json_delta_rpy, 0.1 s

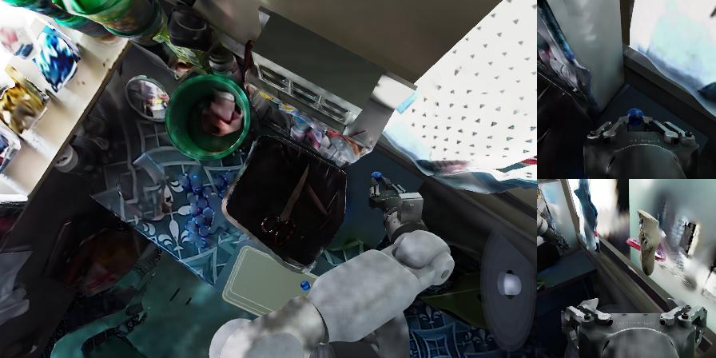R 297 -458 288, 75 33 -57, 38 -92 -3, 102. L 614 10 90, 55 5 -83, 7 -100 -1, 20. Camera 562 232 986, 6 7 -100, 0 -100 -7

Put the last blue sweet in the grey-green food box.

{"left": {"position": {"x": -11.8, "y": 3.9, "z": -0.1}, "rotation": {"roll": 0.1, "pitch": 1.0, "yaw": -0.8}, "grip": 0.09}}
